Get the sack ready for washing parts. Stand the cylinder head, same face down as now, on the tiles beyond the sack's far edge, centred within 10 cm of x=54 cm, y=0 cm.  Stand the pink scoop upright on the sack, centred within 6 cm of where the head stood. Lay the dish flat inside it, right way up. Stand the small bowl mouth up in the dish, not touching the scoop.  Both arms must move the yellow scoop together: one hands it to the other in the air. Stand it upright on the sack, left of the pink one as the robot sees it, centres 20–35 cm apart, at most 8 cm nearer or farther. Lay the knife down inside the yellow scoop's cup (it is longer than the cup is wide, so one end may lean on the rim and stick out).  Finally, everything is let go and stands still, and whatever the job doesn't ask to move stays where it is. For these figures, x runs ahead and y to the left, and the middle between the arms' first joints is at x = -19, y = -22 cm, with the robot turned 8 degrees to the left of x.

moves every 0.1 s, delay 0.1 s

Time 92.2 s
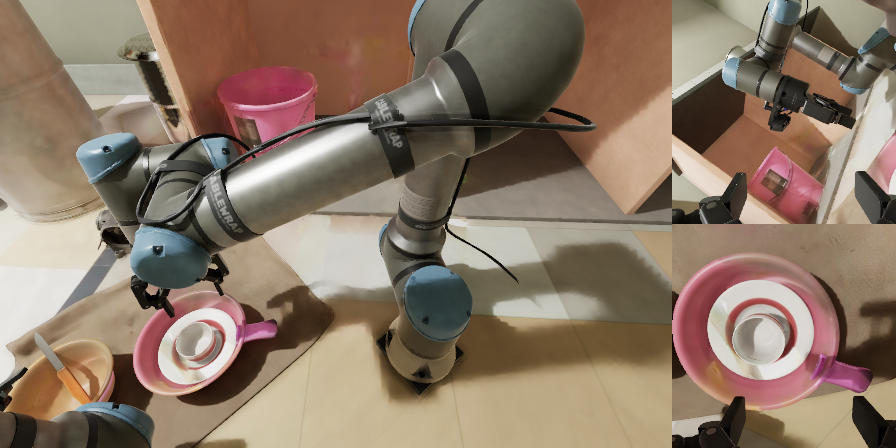C546 R424632325508599485588500547087 L363614299575482564547582468087

done
